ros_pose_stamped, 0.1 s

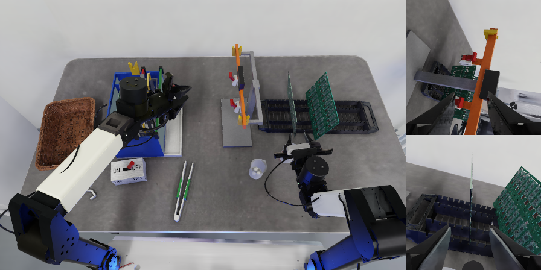R 405 -280 120, 99 -3 -16, 1 -97 23, 40. L 443 81 286, 66 -65 -37, 27 -26 93, 31. Camera -7 5 870, 47 4 -88, 4 -100 -2
right_pose: {position: {x: 0.4054, y: -0.2799, z: 0.1195}, orientation: {x: 0.758, y: 0.078, z: 0.641, w: 0.086}}
right_gripper: {position: 0.0400}
left_pose: {position: {x: 0.4430, y: 0.0807, z: 0.2862}, orientation: {x: 0.762, y: 0.322, z: 0.217, w: 0.518}}
left_gripper: {position: 0.0311}

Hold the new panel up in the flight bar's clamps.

right_pose: {position: {x: 0.4068, y: -0.2802, z: 0.1197}, orientation: {x: 0.758, y: 0.077, z: 0.641, w: 0.089}}
right_gripper: {position: 0.0397}
left_pose: {position: {x: 0.4432, y: 0.0806, z: 0.2862}, orientation: {x: 0.762, y: 0.322, z: 0.217, w: 0.518}}
left_gripper: {position: 0.0316}
